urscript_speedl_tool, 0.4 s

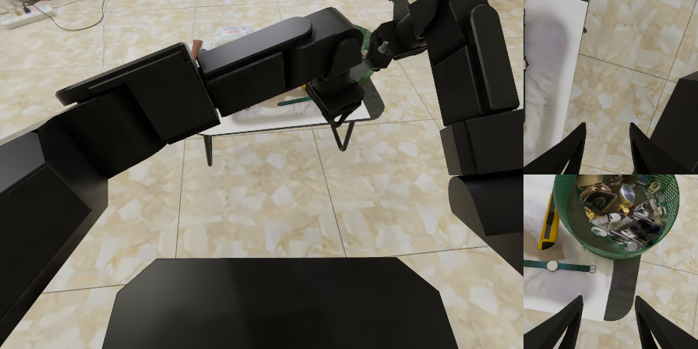R 267 331 496, -11 85 51, 95 -7 32, 52. L 140 356 340, 25 96 9, 36 -1 -93, 44. Base. Camera 462, -1 87 49, 100 1 0

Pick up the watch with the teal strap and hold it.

speedl(in_tool([0.000, 0.000, 0.000, 0.00, 0.00, 0.00]), a=5) # right
rq_move(123) # right
speedl(in_tool([0.000, 0.000, 0.000, 0.00, 0.00, 0.00]), a=5) # left
rq_move(144) # left
set_base([0.048, 0.017, -0.026])
